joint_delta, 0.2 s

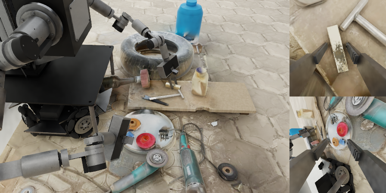R joints 112 -29 -126 -98 100 55 30, 310 -290 201, 25 67 -70, -24 -66 -71, 46. L joints 42 73 -17 -63 -46 55 -15, 524 258 64, 32 -18 -93, -54 -84 -2, 44. Camera 418 -939 970, -5 76 -64, 100 7 0

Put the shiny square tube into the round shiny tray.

R500500500500500500500499 L497503502508488500512456
